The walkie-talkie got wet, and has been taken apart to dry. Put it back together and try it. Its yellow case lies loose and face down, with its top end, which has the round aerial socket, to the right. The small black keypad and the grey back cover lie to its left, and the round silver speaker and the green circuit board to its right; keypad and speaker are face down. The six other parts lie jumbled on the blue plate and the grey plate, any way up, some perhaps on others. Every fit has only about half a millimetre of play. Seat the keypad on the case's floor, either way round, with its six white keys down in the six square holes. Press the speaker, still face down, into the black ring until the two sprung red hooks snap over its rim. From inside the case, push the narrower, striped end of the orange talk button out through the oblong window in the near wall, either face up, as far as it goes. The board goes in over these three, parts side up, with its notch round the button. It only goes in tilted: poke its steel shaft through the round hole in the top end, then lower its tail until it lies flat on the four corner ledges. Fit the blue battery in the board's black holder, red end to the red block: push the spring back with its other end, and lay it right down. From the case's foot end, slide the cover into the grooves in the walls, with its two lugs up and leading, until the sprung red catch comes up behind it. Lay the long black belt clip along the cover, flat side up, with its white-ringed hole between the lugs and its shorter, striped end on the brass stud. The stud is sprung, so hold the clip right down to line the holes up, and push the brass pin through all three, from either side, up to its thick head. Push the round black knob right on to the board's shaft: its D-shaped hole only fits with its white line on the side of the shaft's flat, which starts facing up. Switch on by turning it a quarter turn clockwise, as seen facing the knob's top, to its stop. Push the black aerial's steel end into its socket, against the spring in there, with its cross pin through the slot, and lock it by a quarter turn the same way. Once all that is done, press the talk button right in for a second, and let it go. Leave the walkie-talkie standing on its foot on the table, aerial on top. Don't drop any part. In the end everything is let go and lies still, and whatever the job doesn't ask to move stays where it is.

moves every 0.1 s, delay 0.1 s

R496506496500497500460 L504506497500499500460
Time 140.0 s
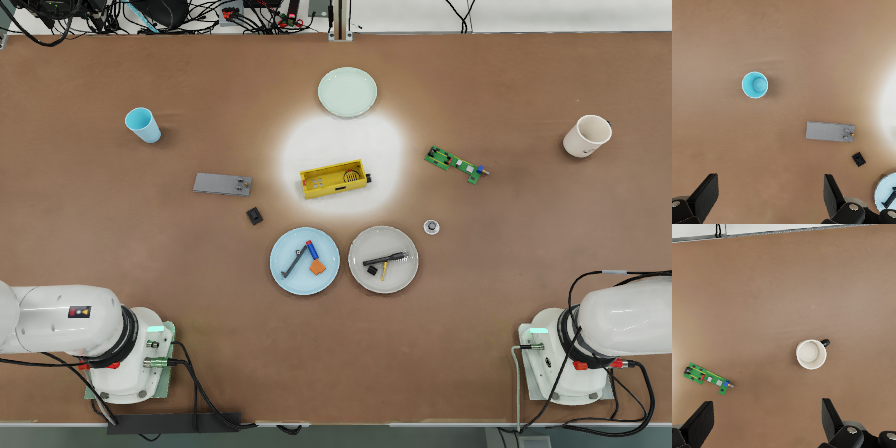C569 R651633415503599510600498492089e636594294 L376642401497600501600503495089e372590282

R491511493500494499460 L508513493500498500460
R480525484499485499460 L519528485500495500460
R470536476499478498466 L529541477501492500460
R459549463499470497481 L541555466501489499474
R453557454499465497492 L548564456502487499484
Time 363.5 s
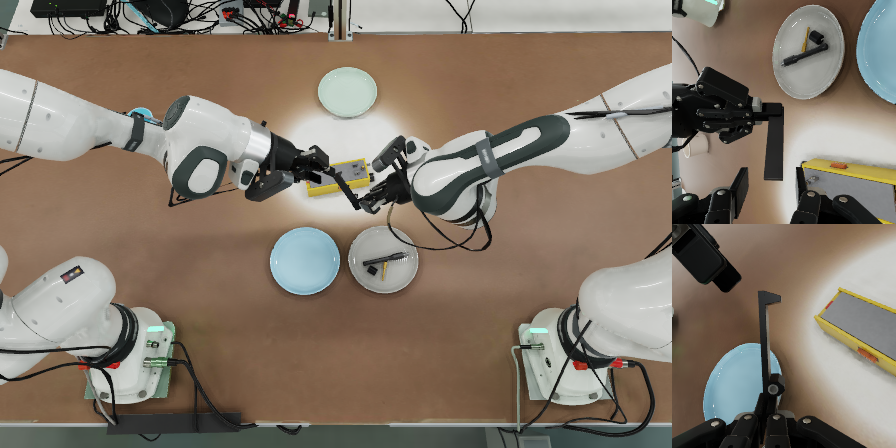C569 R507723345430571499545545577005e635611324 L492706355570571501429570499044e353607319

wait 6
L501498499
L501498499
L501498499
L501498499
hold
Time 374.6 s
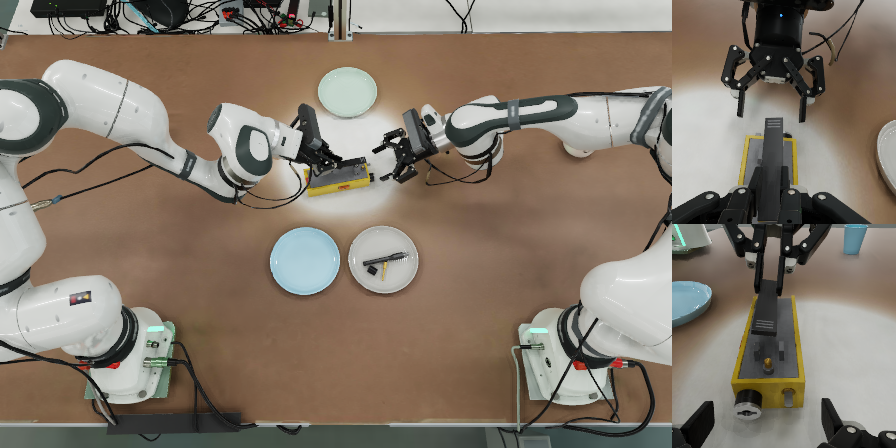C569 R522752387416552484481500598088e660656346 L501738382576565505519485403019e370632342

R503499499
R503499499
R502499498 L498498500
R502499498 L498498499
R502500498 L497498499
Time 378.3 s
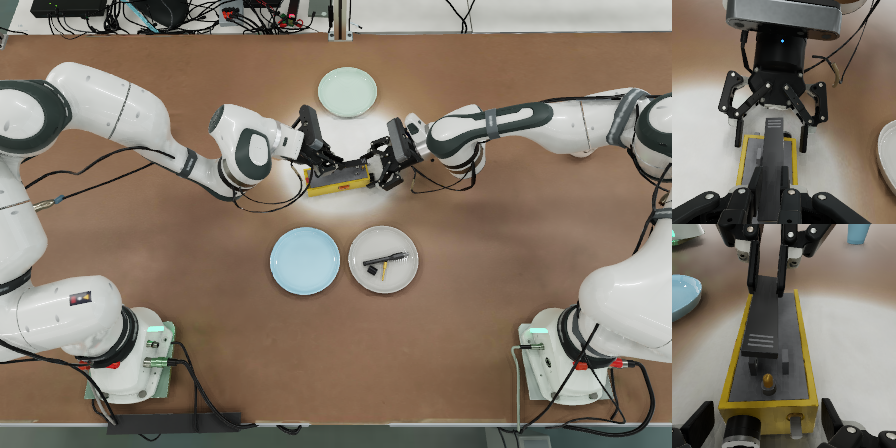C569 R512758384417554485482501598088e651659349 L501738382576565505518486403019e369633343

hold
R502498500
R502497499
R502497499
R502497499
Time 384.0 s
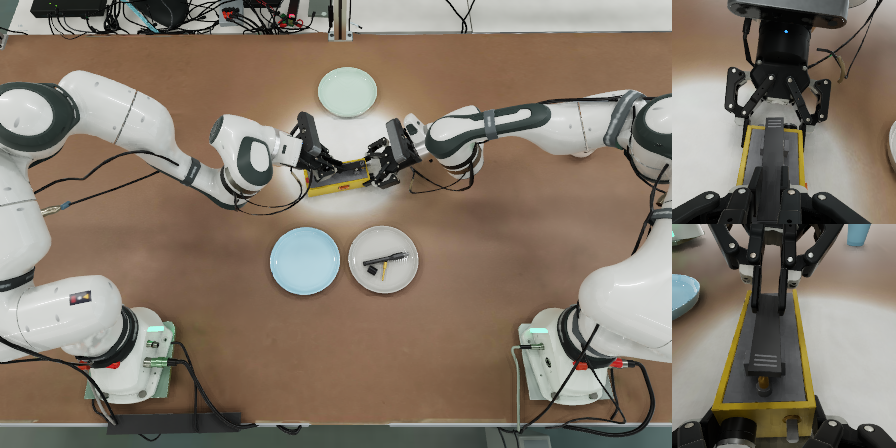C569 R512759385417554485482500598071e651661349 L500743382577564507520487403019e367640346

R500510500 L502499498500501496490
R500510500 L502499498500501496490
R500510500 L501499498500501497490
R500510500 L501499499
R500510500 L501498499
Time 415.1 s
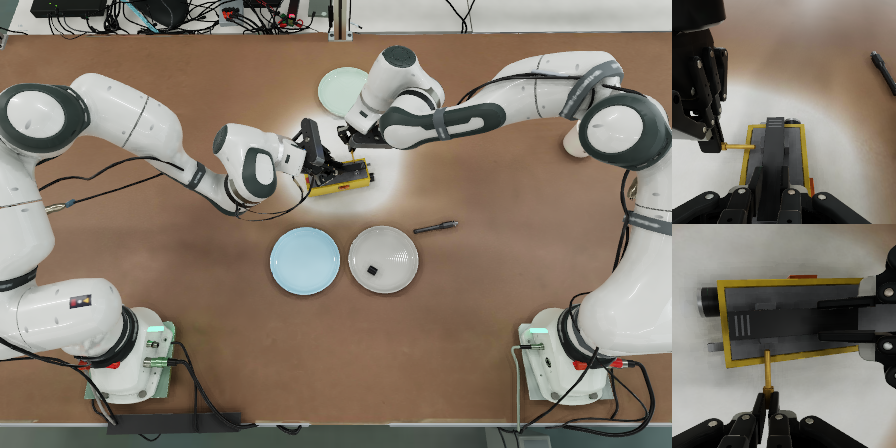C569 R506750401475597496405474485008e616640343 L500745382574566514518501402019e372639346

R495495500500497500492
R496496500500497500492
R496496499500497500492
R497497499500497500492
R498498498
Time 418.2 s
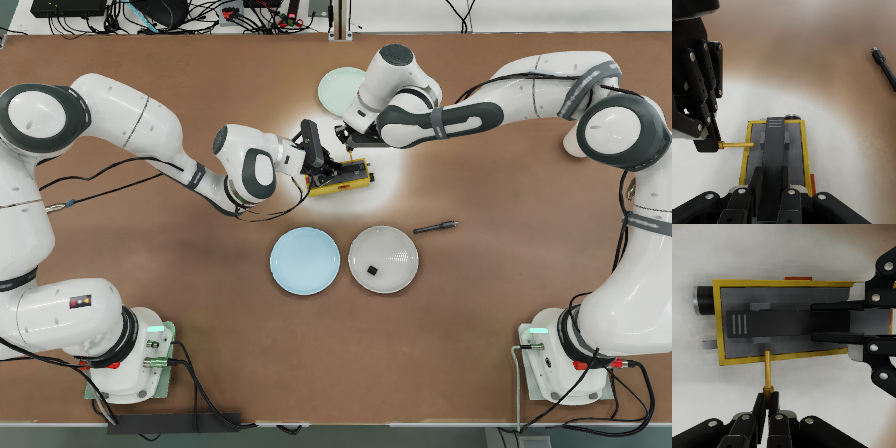C569 R505749401475597496405474482008e615640343 L500746382574566514517502402019e372639346

L502508499
L502508499
L502508499
L502508499
L502508499
L502508499
L502508499
L502508499
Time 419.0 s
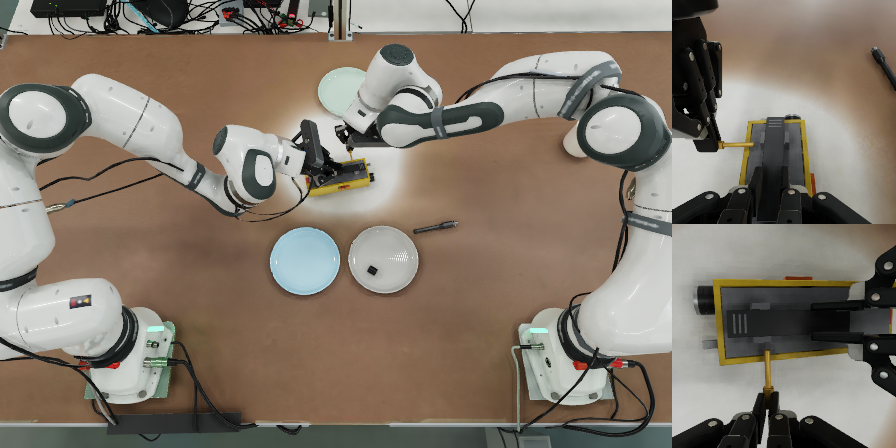C569 R505749401474597496405474482008e615640343 L500746382574566515518502402019e372639346

L502506499
L501505499
L501503500
L501502500
L500500500
L500499500
L500497500
L500496500
L499496500
L499496500
L500496500
L500496500
L501496500
L502496500
L502496501
L503496501
L503496501
L503496501
L503496501
L503496501
L502496501
L502496501
L501497501
hold
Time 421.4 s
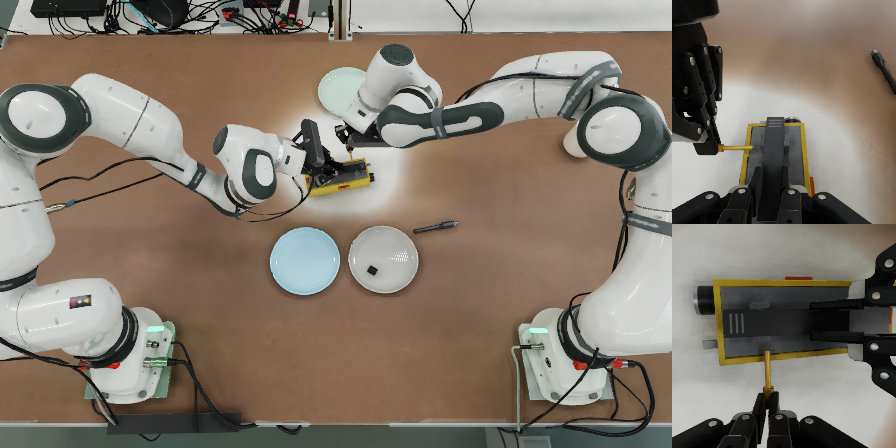C569 R505749401474597496405474482008e615640343 L501745382574566515518502402019e372639346

hold
hold
hold
hold
hold
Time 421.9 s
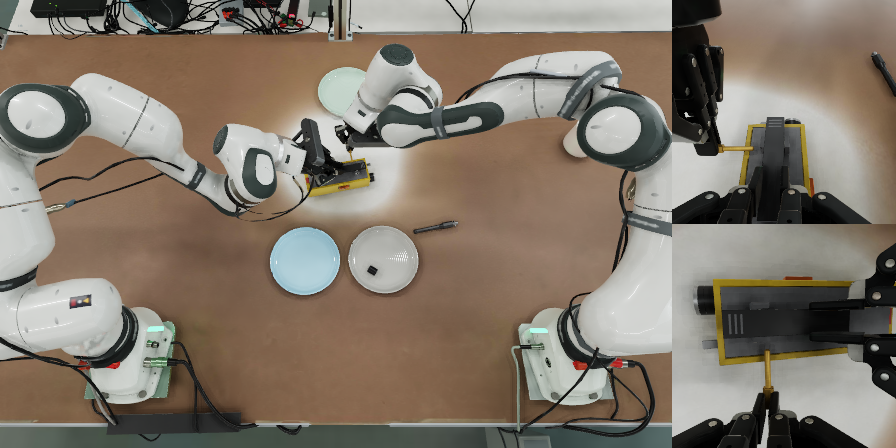C569 R505749401474597496405474482008e615640343 L501745382574566514518501402019e372639346

L500500501
L500501500
L500502500
L500502500
L500503500
L500504500
L500504500
L500505500
L500505500
L500506500
L500507500
L500507500
L500508500
L500508500
L500510500
L500511500
L500512500
L500513500
L500513500
L500513500
L501512500
L501512500
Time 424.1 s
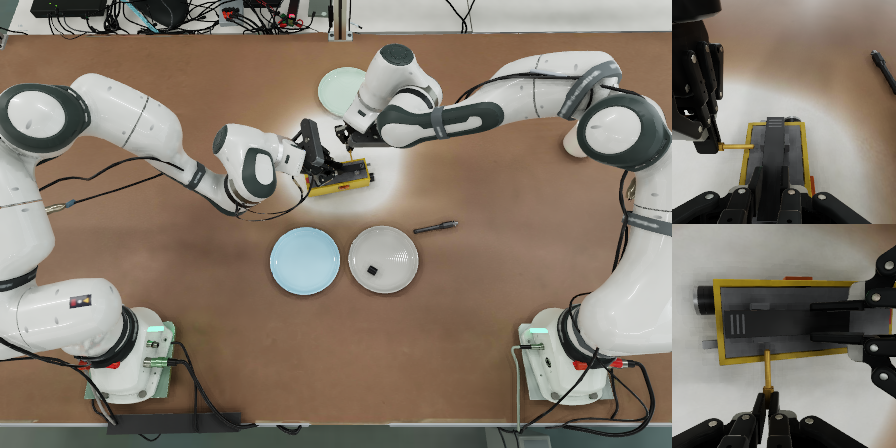C569 R505749401474597496405474482008e615640343 L500746382574566514518501402019e372639346

L501510500
L501510500
L501510500
L501510500
R501500500 L501510500
R501500499 L501510500
R502500499 L501510500
R502500499 L501510500
R502500498 L501510500
R503500498 L501510500
R503499497 L501510500
R503499497 L501510500
R503499497501500500492 L501510500
R503498498 L501510500
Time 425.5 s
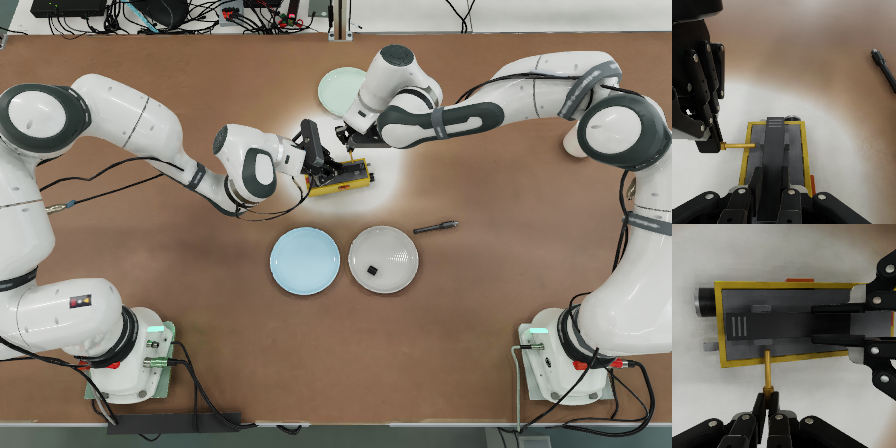C569 R506750401475597495405474482008e615640343 L500746382574566514518501402019e372640346

R503497498 L501510500
R503496498 L501510500
R503496499503500500492 L501510500
R504496499 L501510500
R504496499 L501510500
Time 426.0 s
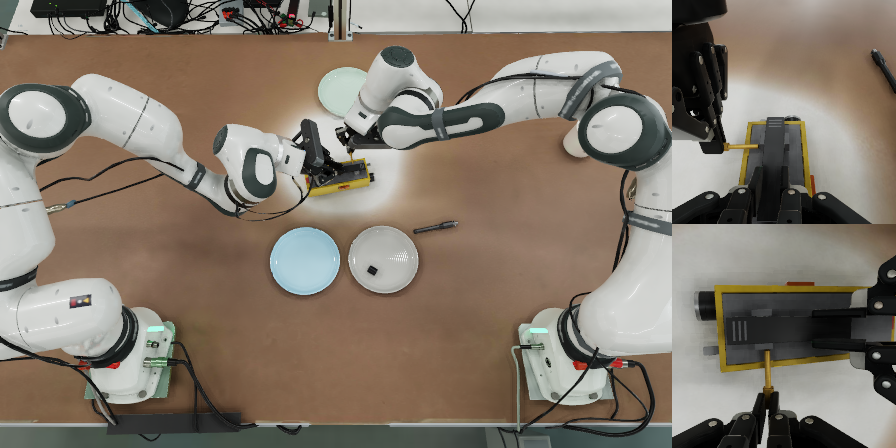C569 R505750400474596495405474482008e615640343 L500746382574566514518501402019e372640346

R505496499 L501510500
R505495500 L501510500
R505496500 L501510500
R505496500 L501510500
R505496500 L501510500
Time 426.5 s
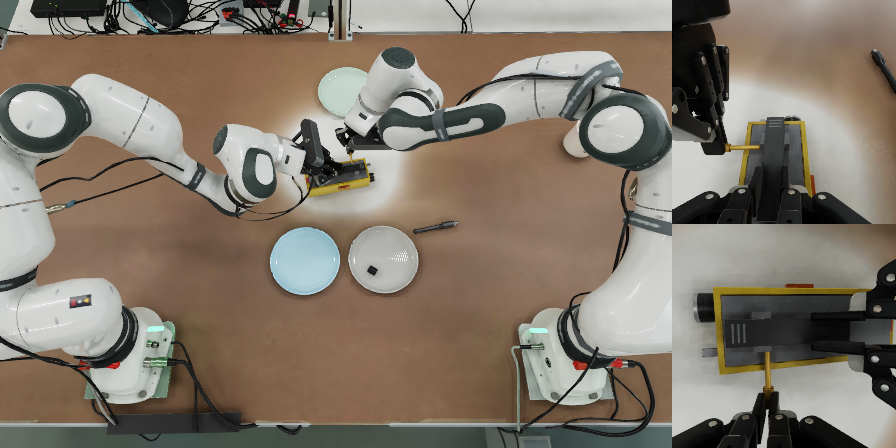C569 R505750399474596495405473482008e616639343 L500746382574566514518501402019e372640346

R505497500 L501510500
R504498500 L501510500
R503499500 L501510500
R502501500 L501510500
L501510500
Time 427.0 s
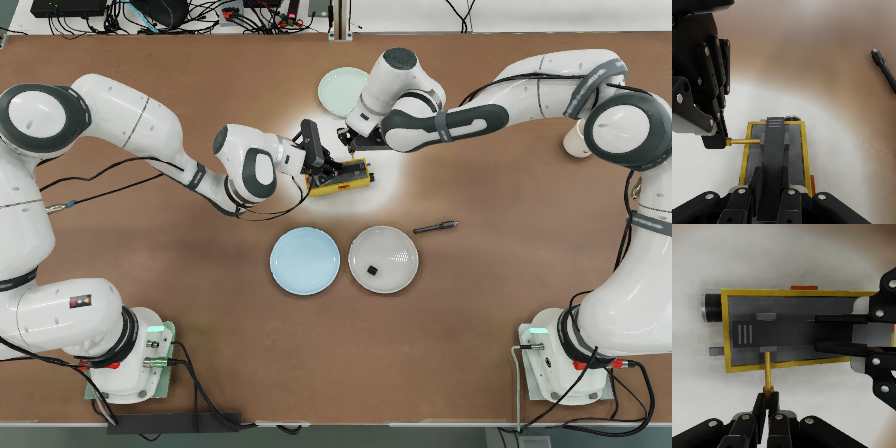C569 R507749399475597497405475481008e616638342 L500746382574566514517501402019e372640346

R499501502 L501510500
R499501503 L501510500
R499501503 L501510500
R499500503 L501510500
R499500503 L501510500
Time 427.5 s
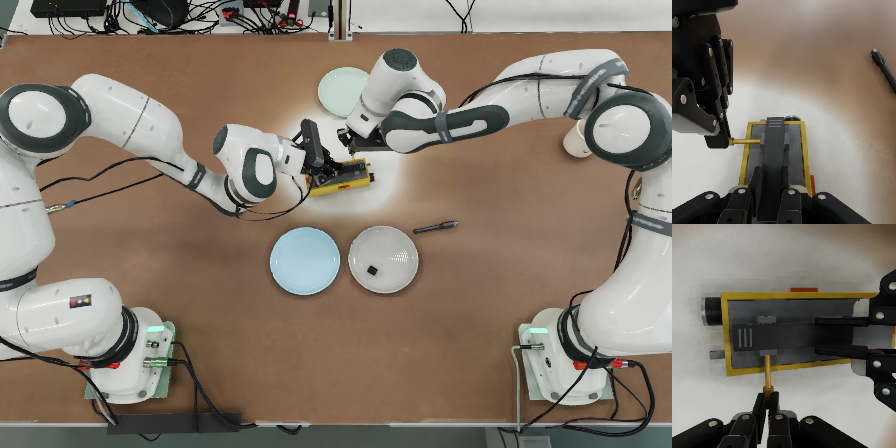C569 R507749399475597498405475481008e616637342 L500746382574566514517501402019e372640346

R499501503 L501510500
R499501502 L501510500
R499501502 L501510500
R499501502 L501510500
R499501502 L501510500
R499501502 L501510500
R499501502 L501510500
L501510500
L501510500
R499500498 L501510500
R498500495 L501510500
R497499493 L501510500
R498499492 L501510500
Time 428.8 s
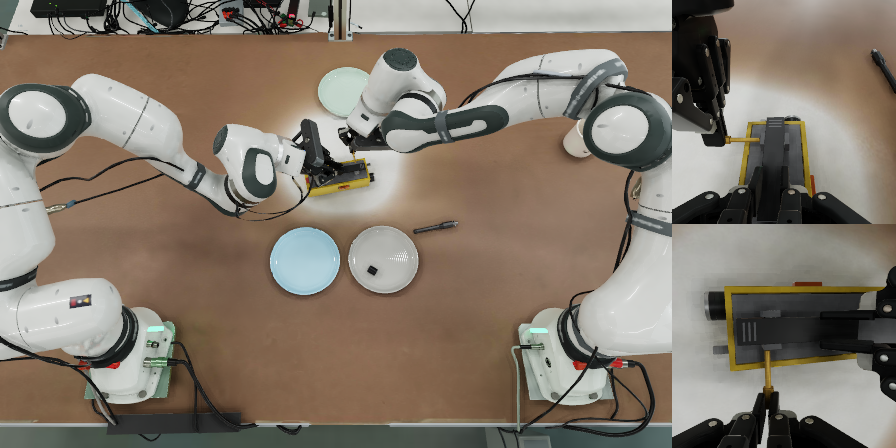C569 R507749400475597498405475481008e616637342 L500746382574566514517501402019e372640346

R498499492 L501510500
R499499492 L501510500
R501500492 L501510500
R502500492 L501510500
R502500492 L501510500
R501500491 L501510500
R501499490 L501510500
R501499490 L501510500
R501499490 L501510500
R502499490 L501510500
R502499489 L501510500
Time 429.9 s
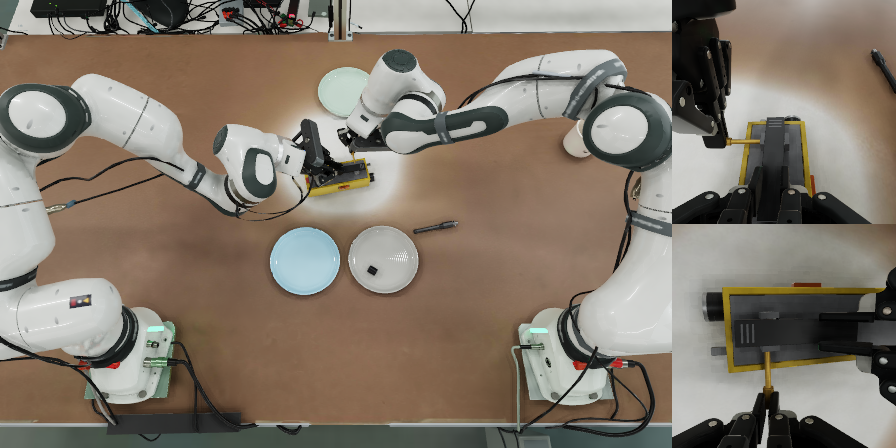C569 R507749400475597499405475481008e616637342 L500746382574566514517501402019e372640346

R502499489 L501510500
R503499490 L501510500
R502499491 L501510500
R502499492 L500510501
R501499493 L500510501
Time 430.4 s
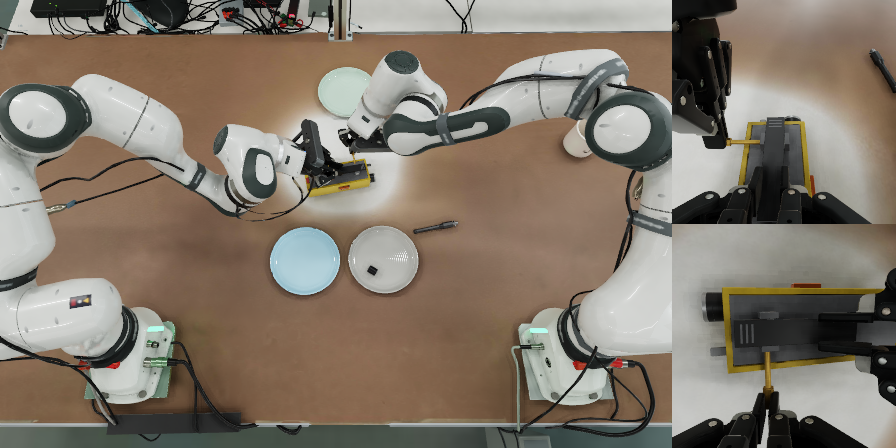C569 R507749399474597499405475482008e617637342 L501746382574566514517501401019e372640346

R501499494 L500510501
R501498494 L500510501
R501498494 L500510501
R500498494 L500510501
R500498494 L500510501
R499498495 L500510501
R499499495 L500510501
R499499495 L500510501
R499499495 L500510501
R499500496 L500510501
R500500496 L500510501
R500500497 L500510501
R500500497 L500510501
R501500498 L500510501
R501499498 L500510501
R501499499 L500510501
R501498499 L500510502
R501498499 L500510502
R501498500 L500510502
R500498500 L500510502
R500497500 L500510502
R499497501 L500510502
R498498502 L499510502
R498498502 L499510502
R497498502 L499510502
R497499502 L499510502
R496499503 L499510502
R496500503 L499510502
R495500503 L499510502
R495501503 L499510502
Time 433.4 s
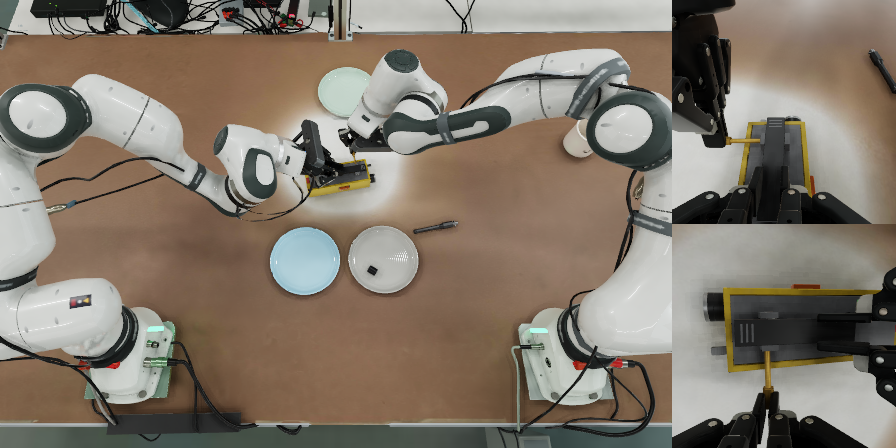C569 R508749399475597498405475482008e617637342 L501746381574566514517501401019e372640346

R494501504 L499510502
R494502504 L499510502
R494502504 L499510502
R494503504 L499510502
R494504505 L499510502
R495504505 L499510502
R495504505 L499510502
R495505505 L499510502
R495505505 L499510502
R496505505 L499510502
R496505505 L499510502
R496505506 L499510502
R497504505 L499510502
R498503505 L499510502
R500500505 L499510502
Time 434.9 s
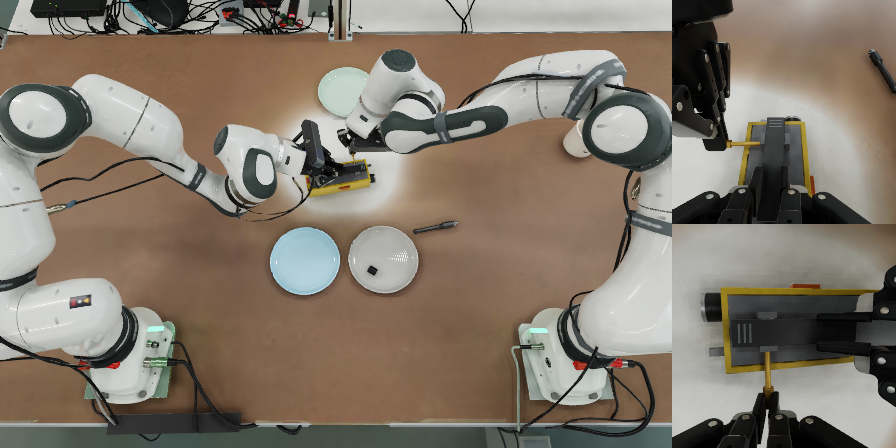C569 R507750399476597497405476482008e616638342 L501746381574566514517501401019e372640346

R500498505 L499510502
R501497505 L499510502
R501496504 L499510502
R501495504 L499510502
R502494503 L499510502
R502494503 L499510502
R502493502 L499510502
R502492502 L499510502
R502491501 L499510502
R502491501 L499510502
R501490500 L499510502
R501490500 L499510502
R501489500 L499510502
R501489499 L499510502
R501490499 L499510502
R501490499 L499510502
R501490499 L499510502
R501490499 L499510502
R501491499 L499510502
R502492499 L499510502
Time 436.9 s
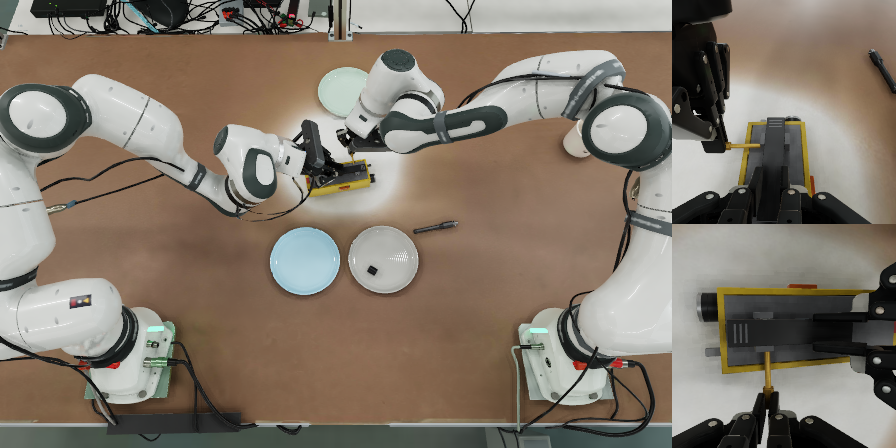C569 R506749399475597497405475482008e616638342 L501746381574566514517501401019e372640346

R504495497 L499510502
R505498496 L499510502
R500500500 L499510502
R500500500 L499510502
L499510502
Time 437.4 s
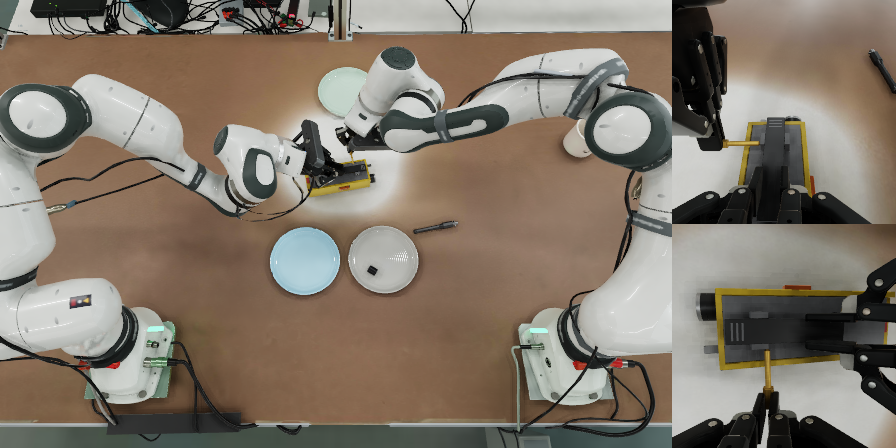C569 R506747399475597497405475481008e616637341 L501746381574566514517501401019e372640346

L499510502
L499510502
L499510502
L499510502
L499510502
L499510502
L499510502
L499510502
L499510502
R500501501 L499510502
R500501502 L499510502
R500501502 L499510502
R500502502 L499510502
R501502502 L499510502
R501502502 L499510502
R501502502 L499510502
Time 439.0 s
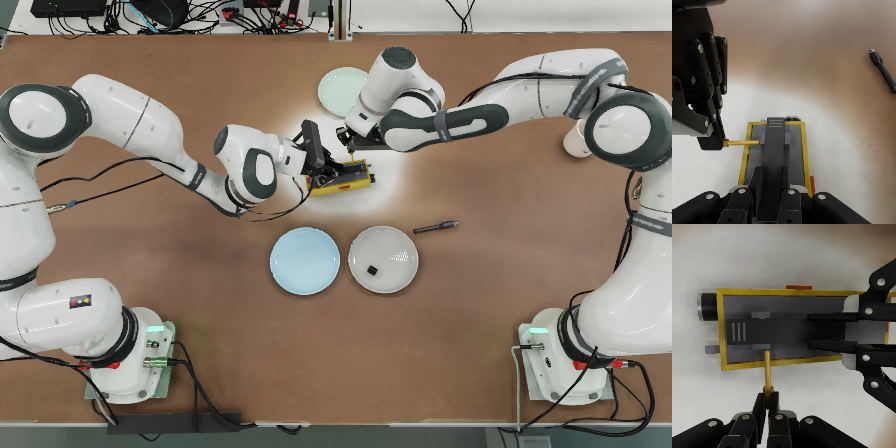C569 R506748399475597497405475481008e616637341 L501746381574566514517501401019e372640346

R501502502 L499510502
R501502502501501501492 L499510502
R501502502 L499510502
R501502501 L499510502
R501502500 L499510502
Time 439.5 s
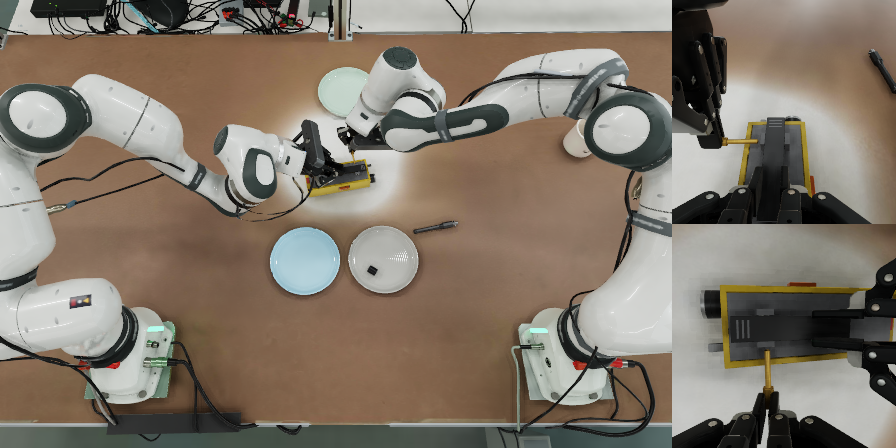C569 R507748400475597498405475482008e616637342 L501746381574566514517501401019e372640346

R501502500 L499510502
R501502500 L499510502
L499510502
L499510502
L499510502
L499510502
L499510502
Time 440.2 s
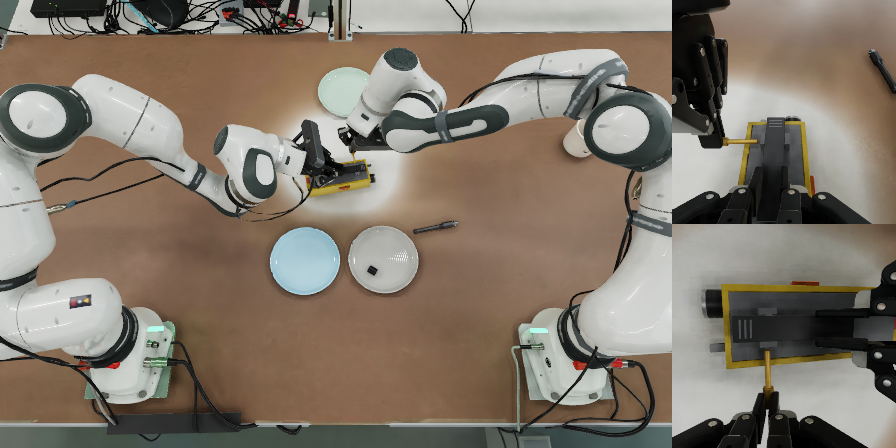C569 R507749400474597498405475482008e616637342 L501746381574566514517501401019e372640346

L499510502
L499510502
L499510502
L499510502
L499510502
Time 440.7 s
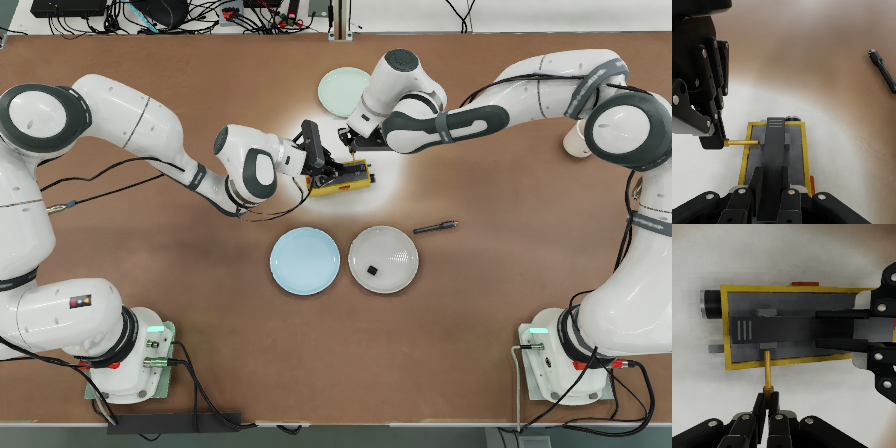C569 R507749400474597498405474482008e616637342 L501746381574566514517501401019e372640346

L499510502
L499510502
L499510502
L499510502
R500499499 L499510502
R500499499 L499510502
L499510502
L499510502
R501499499 L499510502
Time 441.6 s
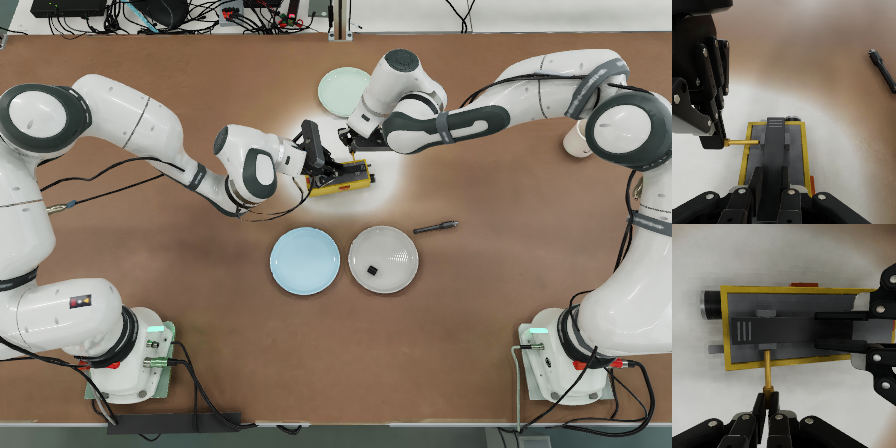C569 R507749399474597498405474482008e617637342 L501746381574566514517501401019e372640346

R501499498 L499510502
R501499498 L499510502
R501499498 L499510502
R501499498 L499510502
R501499498 L499510502
R501500497 L499510502
R501500497 L499510502
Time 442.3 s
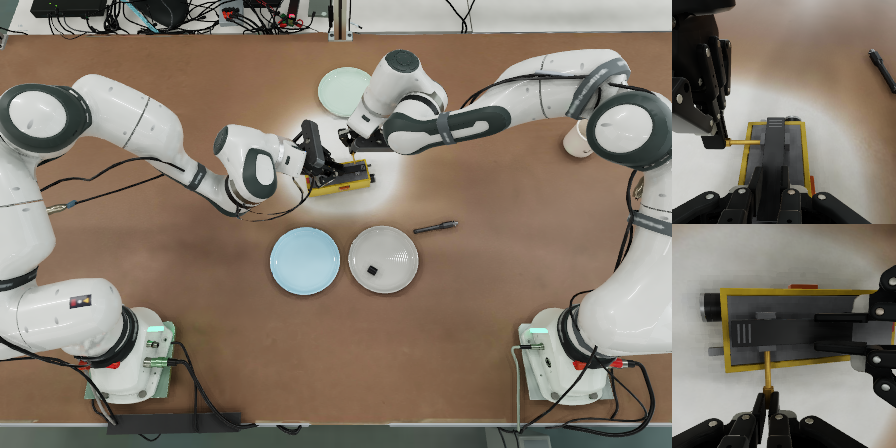C569 R507749399474596498405474482008e617637342 L501746381574566514517501401019e372640346

R501500497 L499510502
R501500497 L499510502
R501500497 L499510502
R501501497 L499509502
R500501498 L499510502
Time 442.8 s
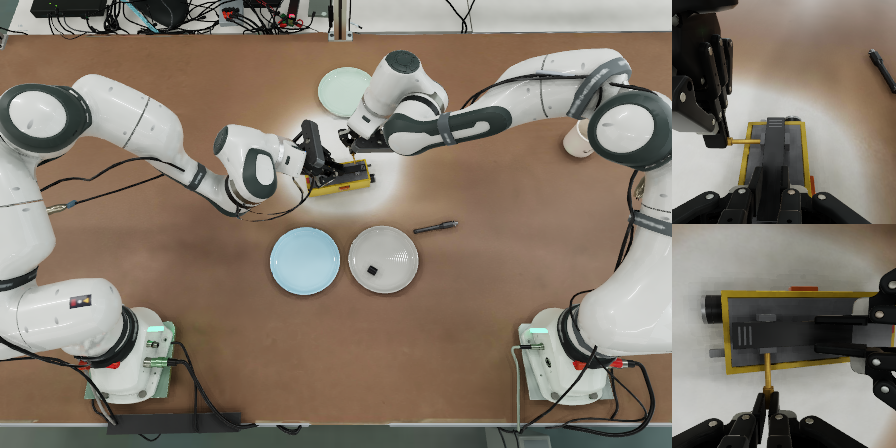C569 R507749398474597498405474482008e617636341 L501746381574566514517501401019e372640346

L499510502
L499510502
L499510502
L499510502
R500500500 L499510502
R500500498 L499510502
R501500497 L499509502
R501500495 L499510502
R501501494 L499510502
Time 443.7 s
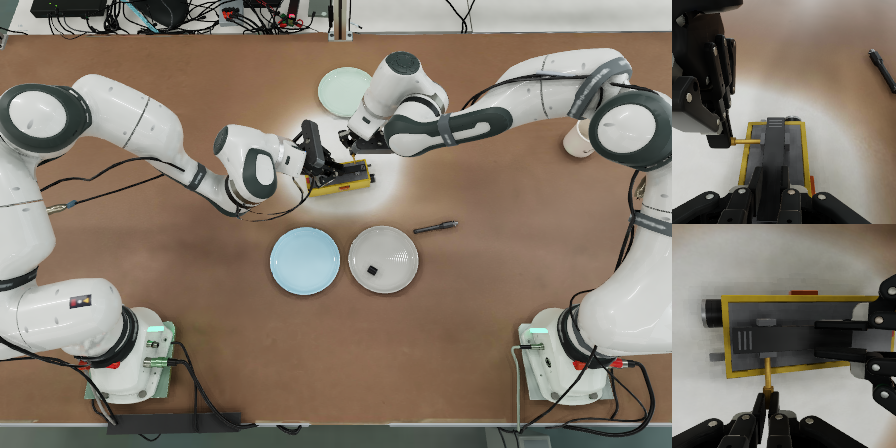C569 R507749398474596498405474482008e617636341 L501746381574566514517501401019e372640346

R501500494 L499510502
R501500493 L499509502
R501500493 L499509502
R501500493 L499509502
R501500493 L499510502
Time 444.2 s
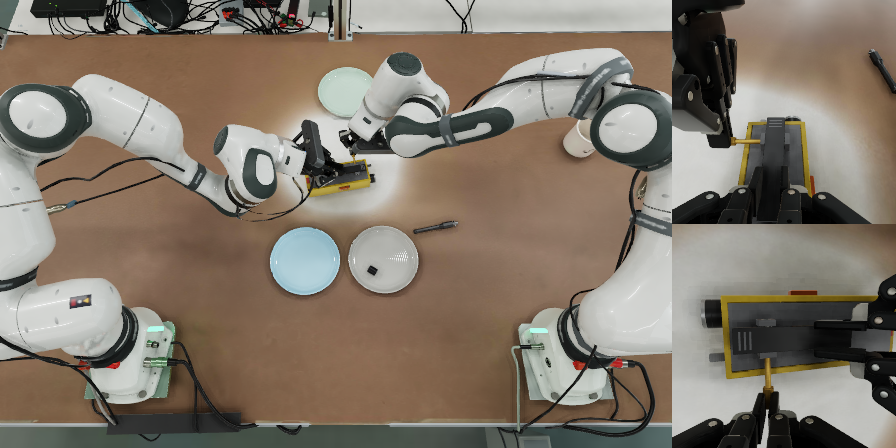C569 R507748397473596499405473482008e618635341 L501746381574566513517501401019e372640346

R501500493 L499510502
R501500494 L499510502
R501501494 L499510503
R501500496 L499510503
R500500498 L498510503
R500500500 L498509503
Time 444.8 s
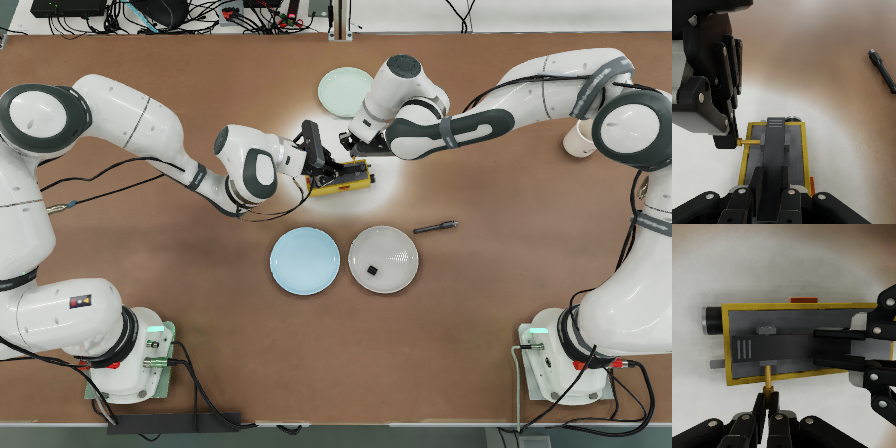C569 R508749396474597498405474482008e618634341 L501746381574565513517501401019e372640346

R500501501 L498509503
R500500500 L498510503
L498510503
L498509503
R501500500 L498509503
R500500499 L498509503
L498510503
R500500499 L498509503
R500500498 L498510503
R499500498 L498509503
R499501498 L498509503
R500501498 L498509503
R500501497 L498509503
R500501497 L498509503
R501502497 L498510503
R501501498 L498509503
R501500497 L498509503
R501500496 L498510503
R501500495 L498510503
R501500495 L498510503
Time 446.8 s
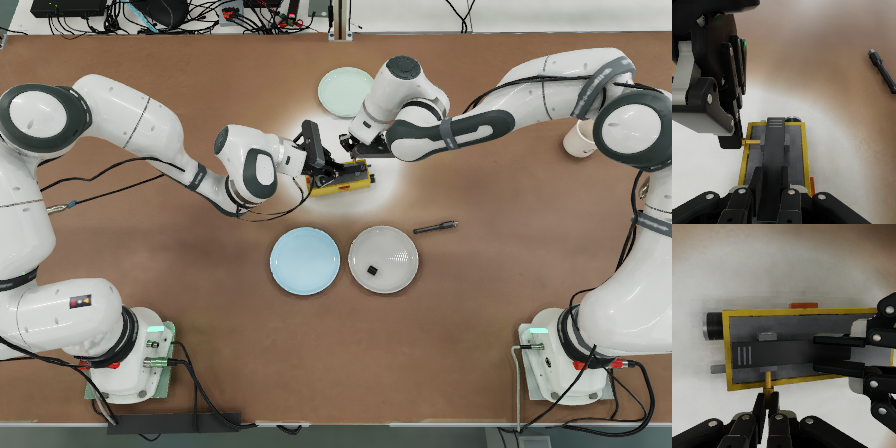C569 R508749394475597498405475482008e618634340 L501746381574565513517501401019e372640347

R501500495 L498509503
R501500496 L498509503
R501500496 L498509503
R501500496 L498509503
R501500495 L498509503
